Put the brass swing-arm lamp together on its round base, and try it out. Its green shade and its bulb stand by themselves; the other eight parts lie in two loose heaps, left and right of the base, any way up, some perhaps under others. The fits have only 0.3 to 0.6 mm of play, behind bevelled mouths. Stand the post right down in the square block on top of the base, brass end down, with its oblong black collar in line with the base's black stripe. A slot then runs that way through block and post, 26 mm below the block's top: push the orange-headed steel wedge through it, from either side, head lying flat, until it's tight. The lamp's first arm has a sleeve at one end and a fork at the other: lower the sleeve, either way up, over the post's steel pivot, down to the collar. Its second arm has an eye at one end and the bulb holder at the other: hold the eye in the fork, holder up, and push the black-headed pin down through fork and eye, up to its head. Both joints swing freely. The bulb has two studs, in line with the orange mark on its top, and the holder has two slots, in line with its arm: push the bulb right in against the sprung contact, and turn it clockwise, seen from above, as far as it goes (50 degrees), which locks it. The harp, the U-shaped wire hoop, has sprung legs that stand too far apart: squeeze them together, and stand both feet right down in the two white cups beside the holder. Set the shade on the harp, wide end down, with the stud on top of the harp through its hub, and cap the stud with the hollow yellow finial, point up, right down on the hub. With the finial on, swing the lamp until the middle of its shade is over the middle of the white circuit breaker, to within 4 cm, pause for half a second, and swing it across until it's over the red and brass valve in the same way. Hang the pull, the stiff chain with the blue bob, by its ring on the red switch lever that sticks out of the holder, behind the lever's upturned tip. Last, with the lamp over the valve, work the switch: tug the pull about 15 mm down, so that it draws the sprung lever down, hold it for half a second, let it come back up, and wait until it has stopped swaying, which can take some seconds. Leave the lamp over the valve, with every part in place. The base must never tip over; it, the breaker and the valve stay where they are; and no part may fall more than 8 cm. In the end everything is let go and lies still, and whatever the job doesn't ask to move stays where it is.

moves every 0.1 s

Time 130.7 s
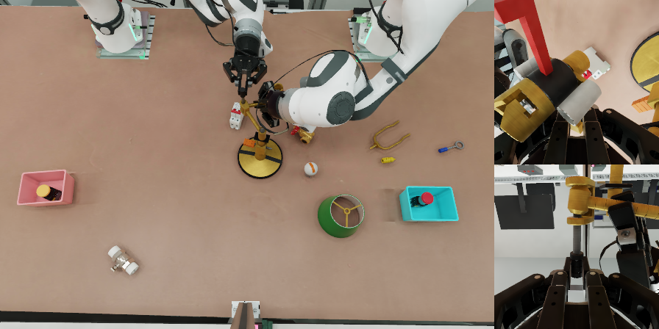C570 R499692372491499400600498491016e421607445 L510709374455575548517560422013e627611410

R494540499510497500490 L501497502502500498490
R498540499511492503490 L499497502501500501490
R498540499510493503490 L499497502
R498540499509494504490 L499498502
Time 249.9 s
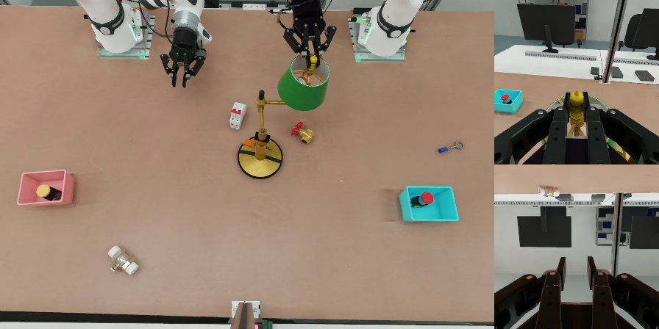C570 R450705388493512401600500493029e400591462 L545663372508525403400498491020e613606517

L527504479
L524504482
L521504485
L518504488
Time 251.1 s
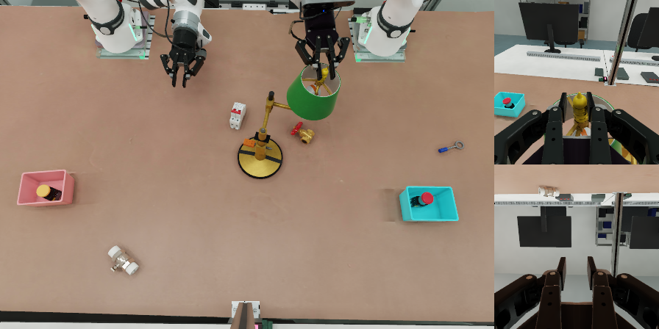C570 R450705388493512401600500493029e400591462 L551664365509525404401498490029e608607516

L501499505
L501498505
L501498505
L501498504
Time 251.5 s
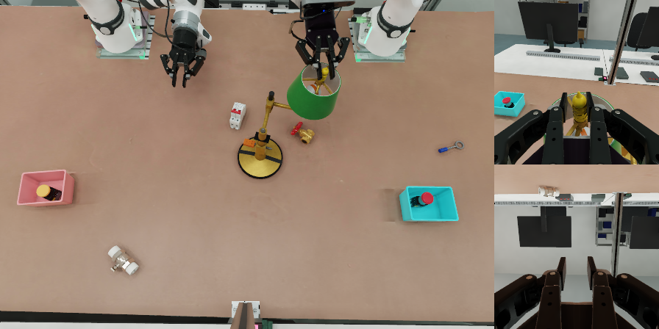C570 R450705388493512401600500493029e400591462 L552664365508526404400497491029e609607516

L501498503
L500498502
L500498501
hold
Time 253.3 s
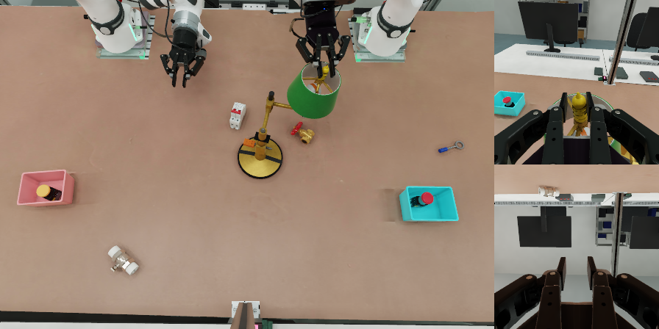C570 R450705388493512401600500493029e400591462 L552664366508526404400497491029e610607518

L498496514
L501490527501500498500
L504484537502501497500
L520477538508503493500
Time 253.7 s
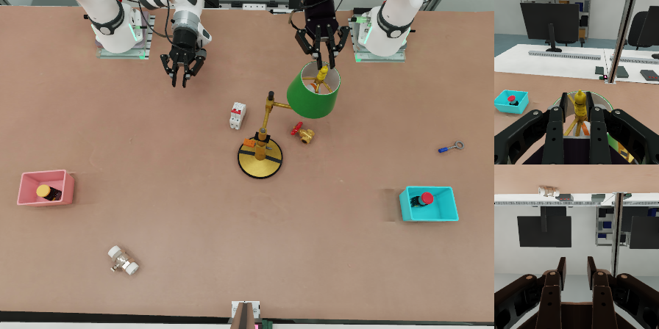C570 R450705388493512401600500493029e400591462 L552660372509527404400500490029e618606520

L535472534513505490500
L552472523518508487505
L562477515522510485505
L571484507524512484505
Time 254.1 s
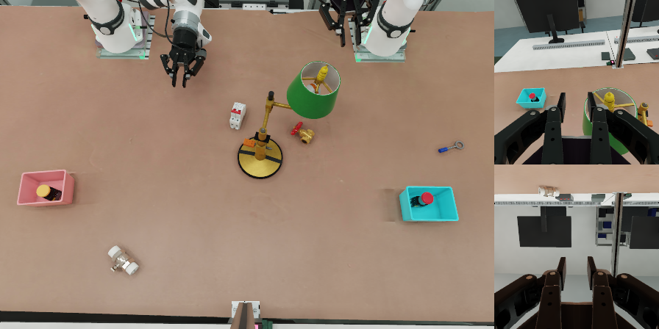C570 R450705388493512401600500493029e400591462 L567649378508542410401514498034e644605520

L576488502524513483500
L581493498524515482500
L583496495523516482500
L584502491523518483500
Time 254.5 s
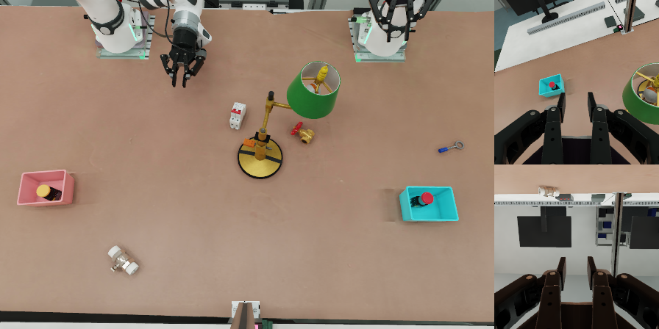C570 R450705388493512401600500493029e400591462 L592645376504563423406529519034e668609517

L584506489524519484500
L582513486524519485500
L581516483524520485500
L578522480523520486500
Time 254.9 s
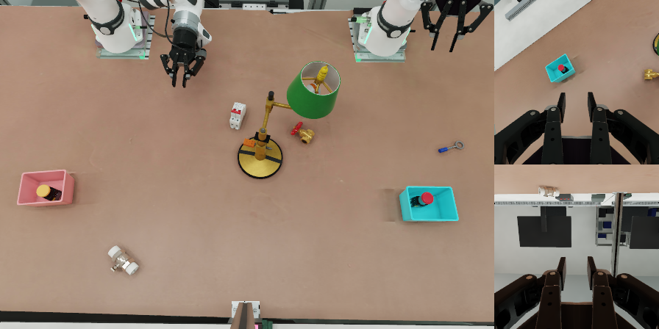C570 R450705388493512401600500493029e400591462 L619650372499580440418534546034e681615514

L576527478523520487500
L573534476522520488500
L572540473522520488500
L569548471521519488500
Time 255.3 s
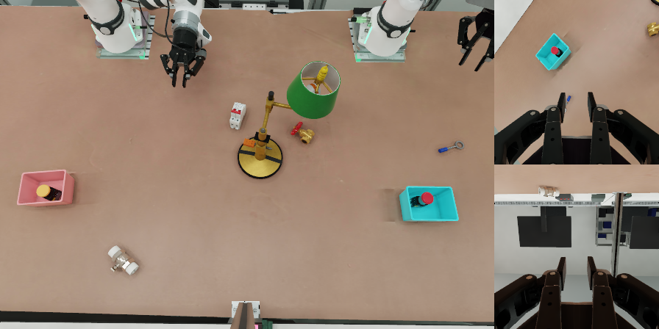C570 R450705388493512401600500493029e400591462 L640661369491591459435526571034e687616508

L568554469520517487500
L566561470518515487500e492463445
L565565470516514487500
L562570472514512487500
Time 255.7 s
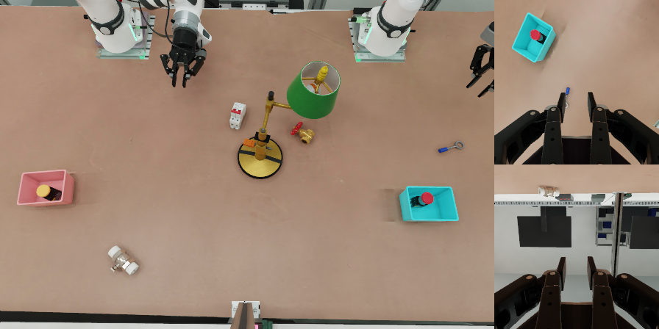C570 R450705388493512401600500493029e400591462 L655681364486597478452512587034e690611496

L559573473512511487500
L554576475510509487500
L550577477509509487500
L546577479507507487500e486478433
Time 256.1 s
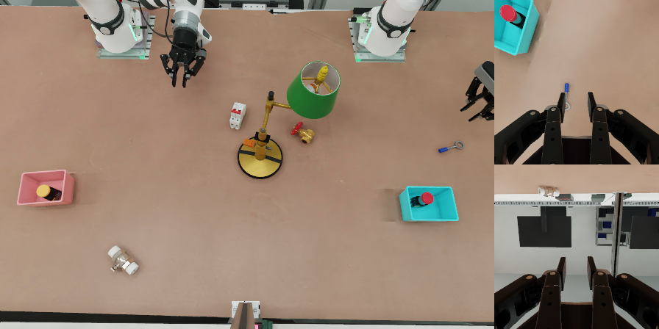C570 R450705388493512401600500493029e400591462 L664706360484598491463503593034e691607480

L545577481506506488500e487483432
L542571483504505487500
L541565484503504487500
L536552484502503487500
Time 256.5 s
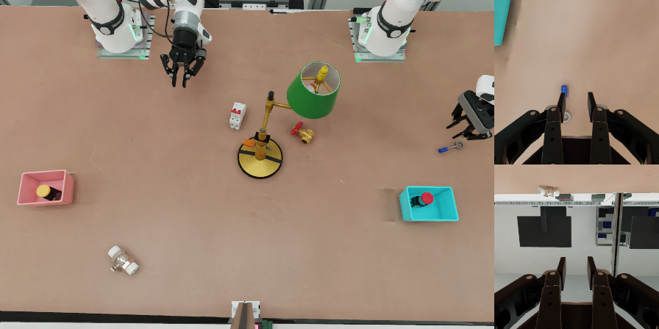C570 R450705388493512401600500493029e400591462 L669732359485599498468497595034e692608464

L533542484500503488500
L531531484499502489500
L529525483498500490500
L526518483497499491500
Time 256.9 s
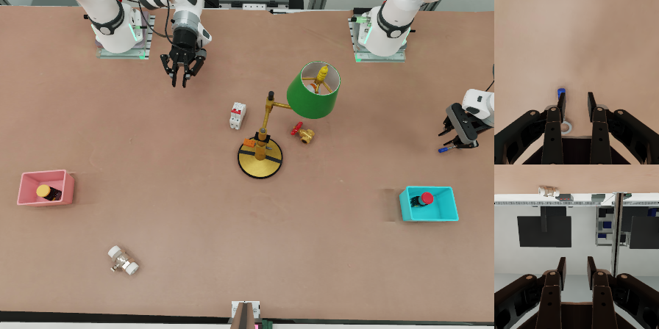C570 R450705388493512401600500493029e400591462 L671746359488599502472495596034e694611454

L524514481496498492500
L522509481496497493500
L522506480496497494500
L522500480495497493500
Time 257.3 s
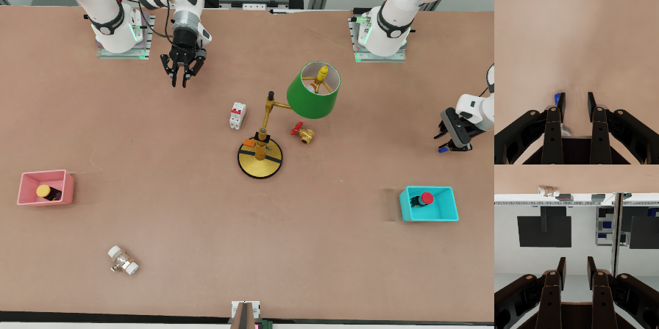C570 R450705388493512401600500493029e400591462 L671752360488599503473494596034e695614450

L523495480495497493500
L524492480495497493500
L524490481496497492500
L525489481496497492500
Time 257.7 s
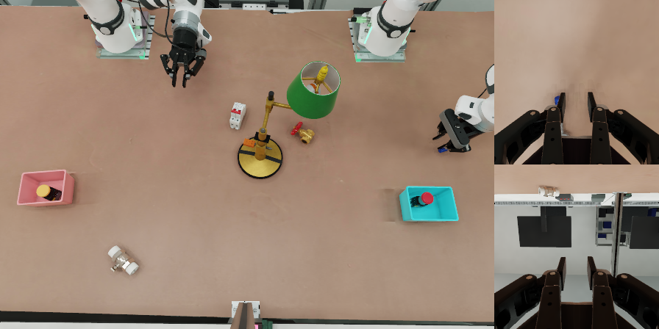C570 R450705388493512401600500493029e400591462 L671753359488599502472495596034e696615450

L525490481496497492500
L521490484496498493500
L514493489497499495500
L507495495499500497500
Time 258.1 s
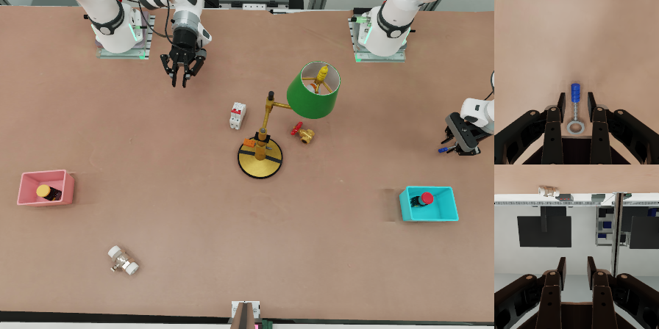C570 R450705388493512401600500493029e400591462 L676751355493600498470500595034e696615450

L502497499
L500498502
L500499503
L500500503
L501500504
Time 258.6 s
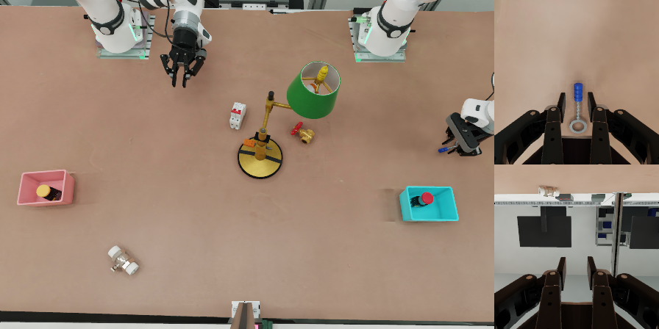C570 R450705388493512401600500493029e400591462 L677750354494600498470501595034e696615450

L501500503
L500500503
L500499502
hold
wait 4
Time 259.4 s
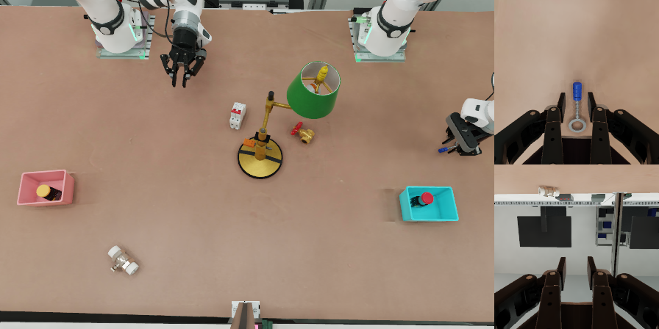C570 R450705388493512401600500493029e400591462 L677750354495600498471500596034e696614450

hold
hold
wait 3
L499505500
L499509500
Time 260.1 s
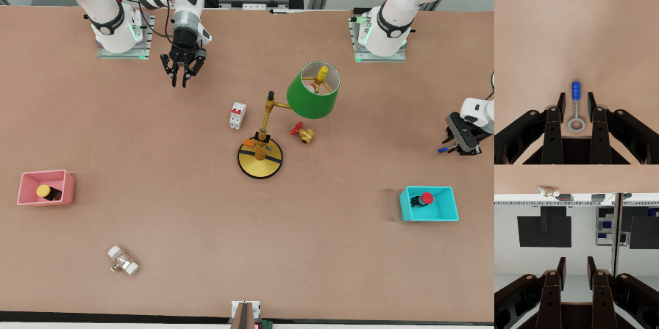C570 R450705388493512401600500493029e400591462 L677750355495600499471500596034e696614450

L499512499
L499515498
L499516496
L497516495
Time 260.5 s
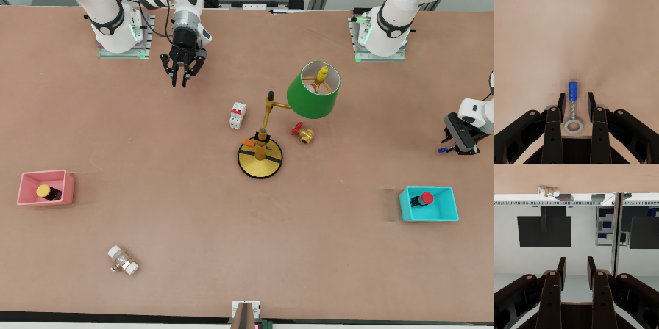C570 R450705388493512401600500493029e400591462 L677753356496600500470499595034e696614449

L497515494
L497514493
L497512493
L497511492
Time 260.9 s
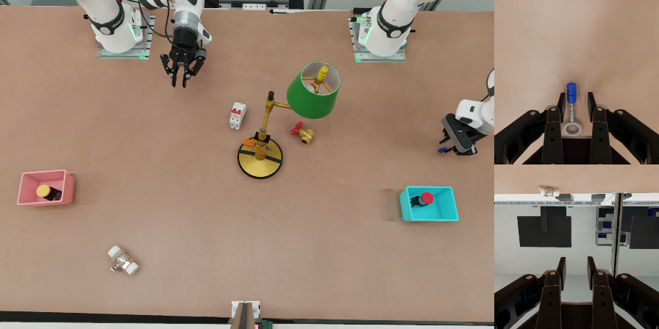C570 R450705388493512401600500493029e400591462 L677754357497600500470499595034e695615448

L497509492498500502500
L497509492498500502500
L497509492498500502500
L497509492498500503500
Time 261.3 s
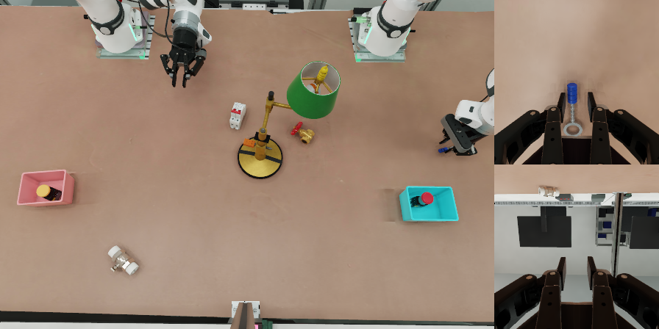C570 R450705388493512401600500493029e400591462 L677755356497600499470500595034e696615447

L497508493498500503500
L498506493
L499503494
L500501496
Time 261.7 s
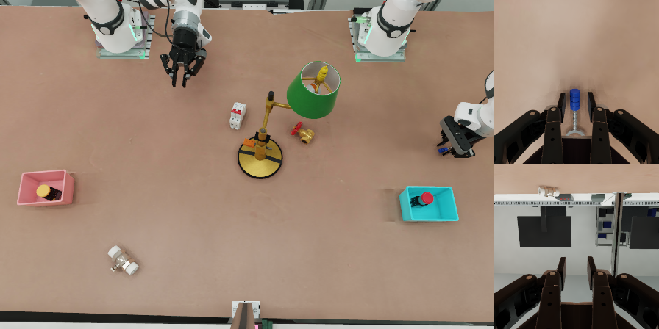C570 R450705388493512401600500493029e400591462 L676757355494600498470500595034e698618447

L501499498
L501498500
L502498502
L501498502
L501498502
L501498502
L502498502
L502498503
L502498503
L502498503
L502498503
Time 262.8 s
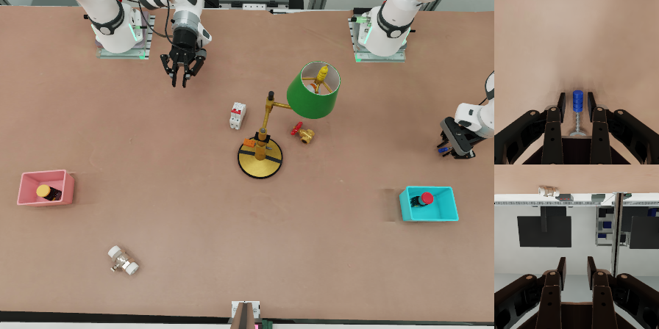C570 R450705388493512401600500493029e400591462 L676757354494600497470501595034e698618447

L501498503
L500499503
L499500503
L498500502
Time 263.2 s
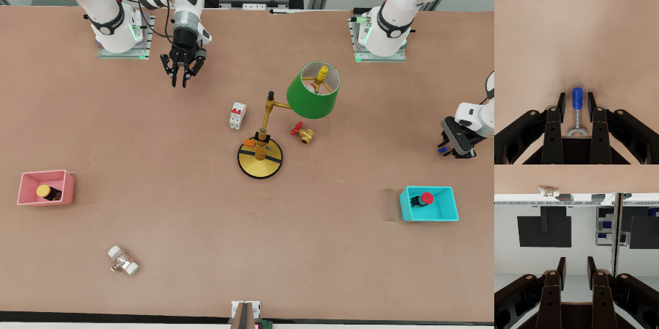C570 R450705388493512401600500493029e400591462 L677756354495600497470501595034e698618447

L498500501
L499500500501500500466
L499500500501500500466
L499500500500500500467
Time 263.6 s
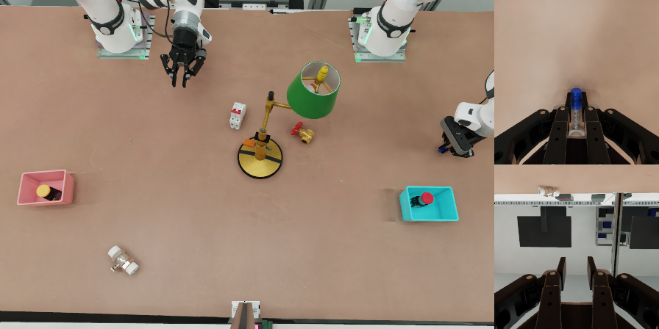C570 R450705388493512401600500493029e400591462 L676757355495600498470500596014e697617447

L499499499500500500484
L499499499500500500486
L499500499500500500486
L500500499500499500486
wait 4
L500496500
L500492500
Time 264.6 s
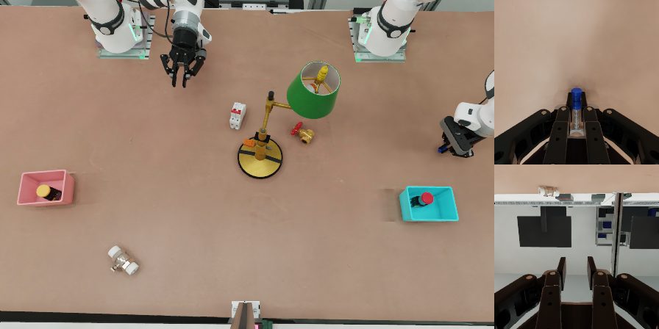C570 R450705388493512401600500493029e400591462 L676756355495600498470501596013e697617447

L500485500
L500479501
L501475502
L502474504
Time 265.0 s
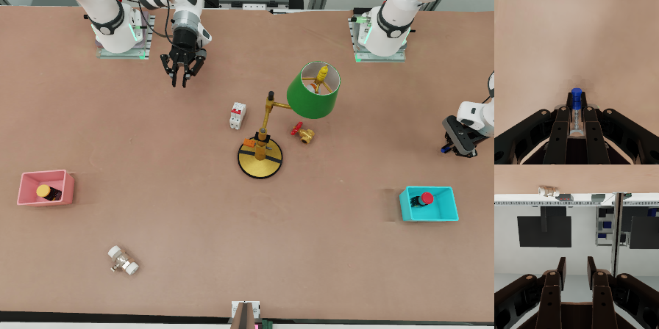C570 R450705388493512401600500493029e400591462 L676751353496600497470501595013e696615448

L501482506
L500489508
L499496508501502503490
L498498507501502503490
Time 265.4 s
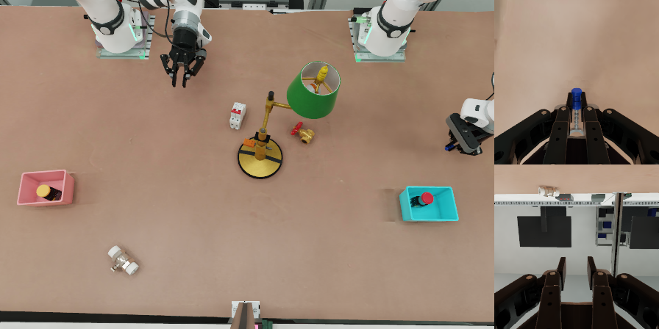C570 R450705388493512401600500493029e400591462 L677748353498600498469502595013e694613449

L497499506501502504490
L497498505500501504490
L498499504500501503490
L499499503
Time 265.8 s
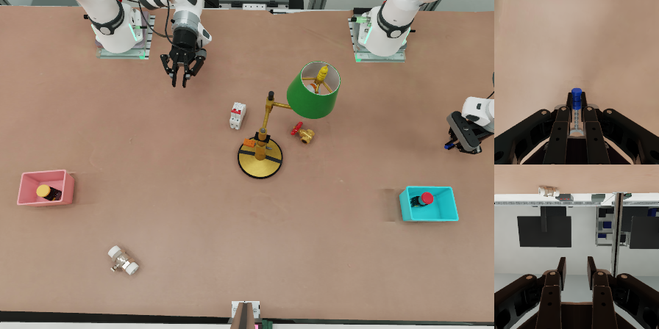C570 R450705388493512401600500493029e400591462 L677748355495600499470500595013e694612450

hold
L498500499
L498500498
L498500497
L499501498
L499501498
L499501498
L499501498
L499501498
L499501498
L499501498
L499501498
L499501498
L499501499
hold
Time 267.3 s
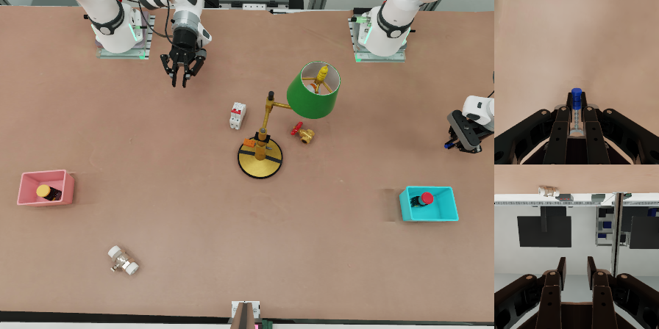C570 R450705388493512401600500493029e400591462 L676747355495600498470500595013e695612451

hold
hold
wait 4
L494497500500496500490
L486494500501492501490
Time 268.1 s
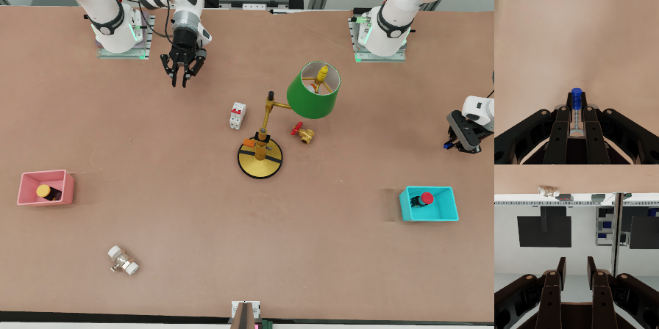C570 R450705388493512401600500493029e400591462 L675748355494600498469500595013e695613451

L472486501502484502490
L460479503503477502490
L451473506505470502490
L449470510506465501490
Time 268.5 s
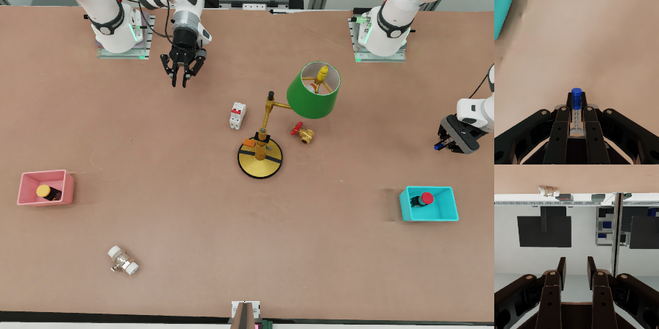C570 R450705388493512401600500493029e400591462 L662742352486599498447495585013e693611450

L454470514508462500490
L459471516510461499490
L464474517511460499490
L468476517511460498490
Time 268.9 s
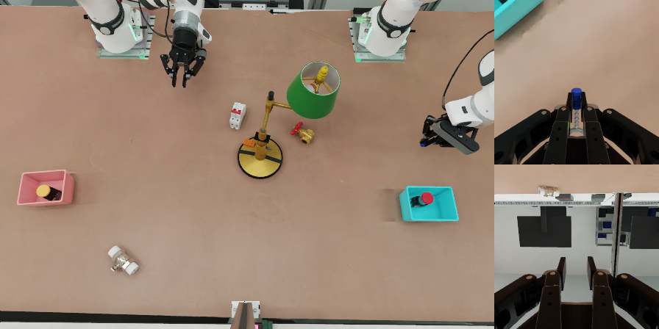C570 R450705388493512401600500493029e400591462 L645733352480598499419484557013e685605449

L470478517512460498490
L471480517512460499490e467476508
L472481517513460499490e468478508
L472483517514460499490
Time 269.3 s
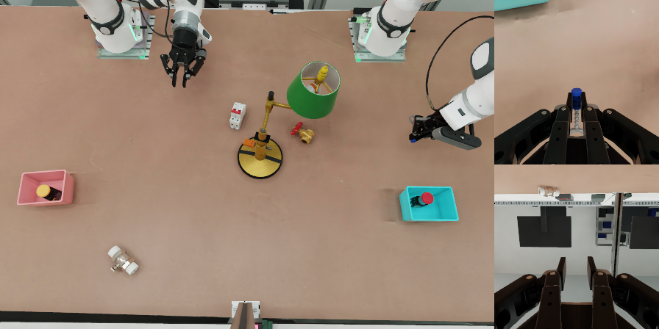C570 R450705388493512401600500493029e400591462 L632725353475597501405476518013e678599450

L473484516514460499490
L473485516515460499490
L474487515515460498490
L474488515516461498490
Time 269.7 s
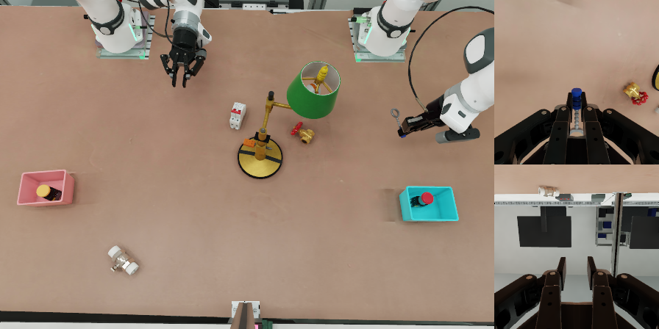C570 R450705388493512401600500493029e400591462 L620718354469595503408471475013e672596451

L474490515517461498490
L474491515518461498490
L473492515518461497490
L472491514518462497490
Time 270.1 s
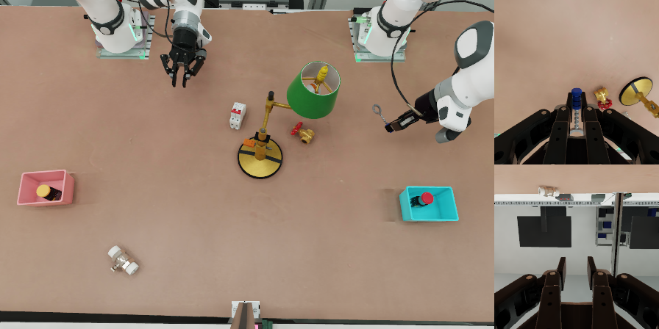C570 R450705388493512401600500493029e400591462 L608712355463593505427474437013e666593451

L469491513519462497490
L467492513520462497490e459486503
L462493514520464496490e457487502
L459495514519466495490
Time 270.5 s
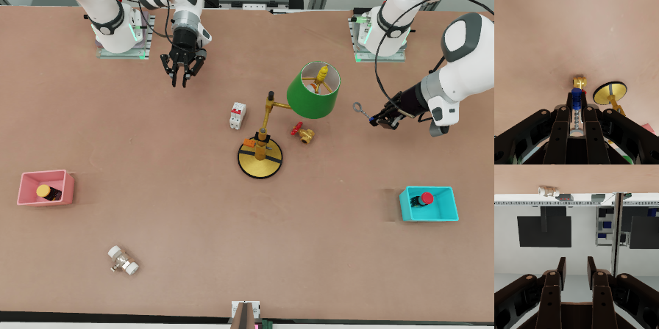C570 R450705388493512401600500493029e400591462 L594706357457590507457486411013e660591452

L461500514516473494490
L465504513513479494490
L473508511509487495490
L478510510506492495490
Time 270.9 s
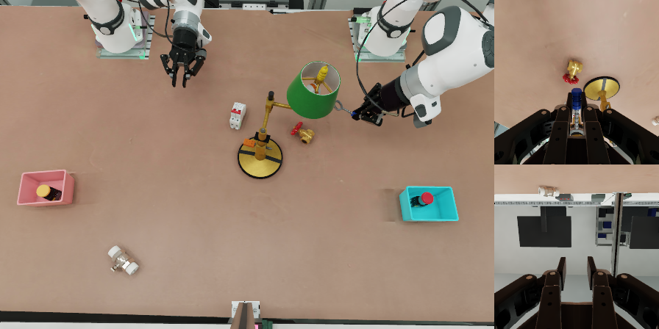C570 R450705388493512401600500493029e400591462 L581704361457590509475497403013e653589452

L482511508503496495490
L484511507502497495490
L487511506502498496490
L490512506502498496490
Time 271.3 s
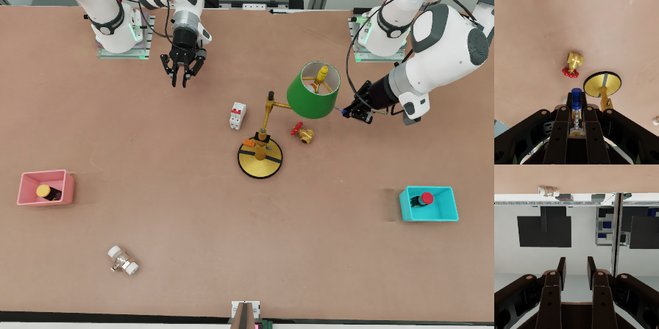C570 R450705388493512401600500493029e400591462 L574704362456590509476498403013e650588452

L496512504502498495490
L500513503501498495490e479497500
L503512502501498495490
L505512502501498495490
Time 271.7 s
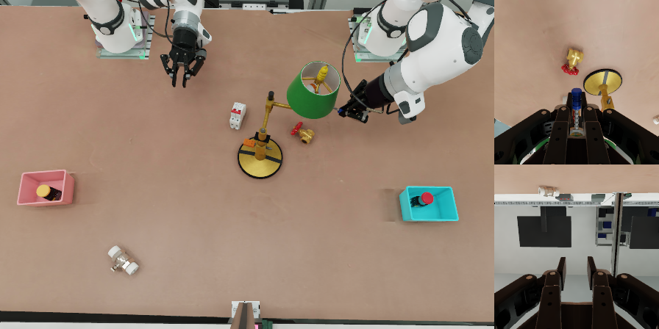C570 R450705388493512401600500493029e400591462 L572703363456590509476498403013e648588451

L507513501502498495490
L508513501502498495490
L507512502502499496490
L505509502501499497490
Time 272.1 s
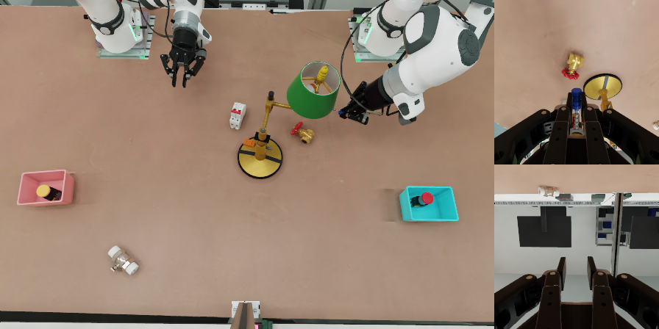C570 R450705388493512401600500493029e400591462 L573706362459591509478500402013e645588451

L503505502
L501501502
L500498502
L499497502
